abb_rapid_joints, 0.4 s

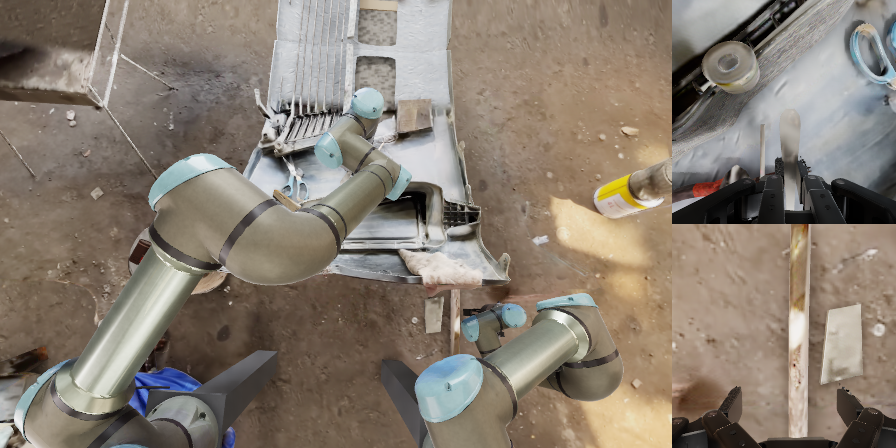R joints 23 31 69 -190 -90 -67, 275 -593 210, -1 0 -100, 0 100 0, 87. L joints 55 -19 61 -124 -91 -7, 687 -38 670, -14 7 -99, 46 89 0, 14. Camera 286 -15 1715, 21 1 -98, 7 -100 0
T_ROB_R: MoveAbsJ [22.7,30.8,68.8,-190.1,-90.3,-66.5], vmax, fine, tool0;
T_ROB_R: g_MoveTo 87.1;
T_ROB_L: MoveAbsJ [55.2,-18.6,61.4,-124.5,-91.5,-6.6], vmax, fine, tool0;
T_ROB_L: g_MoveTo 13.9;

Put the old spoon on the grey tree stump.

T_ROB_R: g_MoveTo 87.6;
T_ROB_L: MoveAbsJ [61.0,-29.5,73.2,-130.8,-94.2,-1.7], vmax, fine, tool0;
T_ROB_L: g_MoveTo 0.4;
